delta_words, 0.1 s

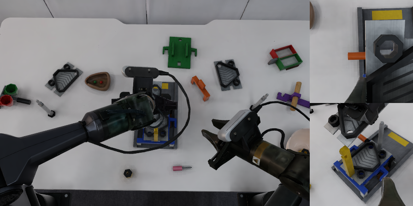R 143 606 181, -59 58 56, 72 6 69, 33. L -23 649 274, 4 88 47, 100 -2 -6, 79. Camera 858, 0 92 38, 100 0 0

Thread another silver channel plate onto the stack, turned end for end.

R down 2 tipaway 0 close 1 L right 14 up 3 near 4 tipaway 1 ccw 1 close 41
